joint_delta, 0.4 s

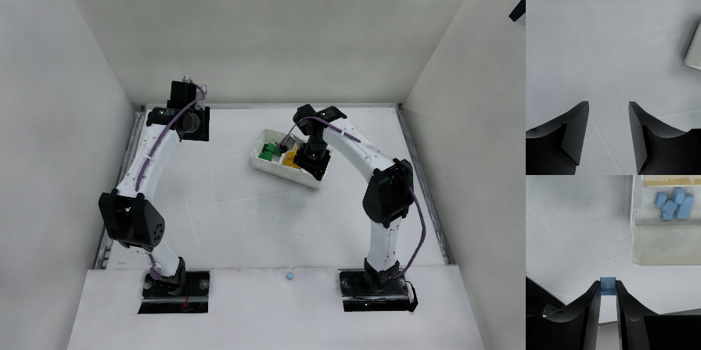R joints 29 113 105 -80 -4 -38, 315 -144 147, -1 7 -100, 92 -40 -4, 15. L joints -11 95 96 -51 -7 -3, 412 243 238, 64 -1 -77, -8 -100 -5, 44. Camera -179 38 963, 52 0 -86, -1 -100 0

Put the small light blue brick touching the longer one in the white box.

R414656586625481412485 L500500500500500500501
